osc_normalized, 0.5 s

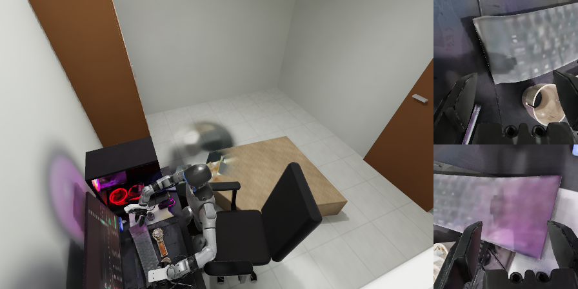R 392 -108 63, 48 48 -73, 32 -87 -37, 67. L 332 236 70, 55 -38 -75, -17 -92 34, 77. Camera 188 689 1372, -29 -67 -69, -92 40 0

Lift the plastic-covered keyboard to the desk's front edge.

[0.000, 0.000, 0.002, 0.006, 0.001, 0.003, -0.85, 0.055, 0.001, -0.025, -0.159, -0.051, 0.247, -0.87]
